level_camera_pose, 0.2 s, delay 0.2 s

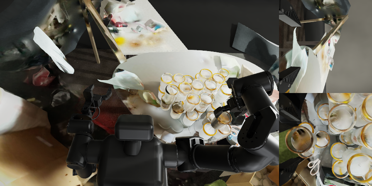R 489 867 393, 0 100 0, 100 0 5, 103. L -240 943 656, 17 26 95, 98 -1 -17, 108. Camera 1103, 1 85 53, 100 -1 0
R622717348500600500600500505103 L440736414517526595598499483108

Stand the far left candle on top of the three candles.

R622707349501600501600499505102
